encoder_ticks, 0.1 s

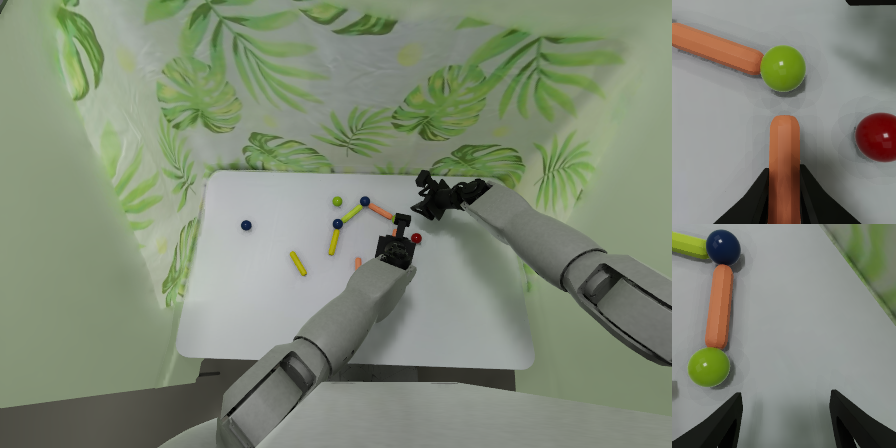R joints -31 -29 61 46 -23 -5 33, 621 -179 66, 33 53 -78, 85 -53 0, 55. L joints 9 0 -46 -57 32 20 -28, 502 -103 34, 59 -14 -80, -22 -98 0, 18. Torso joints -50. Base. Head 0 66. Camera 159 63 984, 39 1 -92, 0 -100 -1
1690,1719,2745,2576,1787,1986,2419,55,2149,2048,1527,1403,2408,2276,1732,18,-50,0,0,2048,2048,2800

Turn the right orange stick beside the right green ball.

1690,1719,2745,2576,1787,1986,2419,55,2157,2041,1527,1428,2408,2268,1735,11,-50,0,0,2048,2048,2801
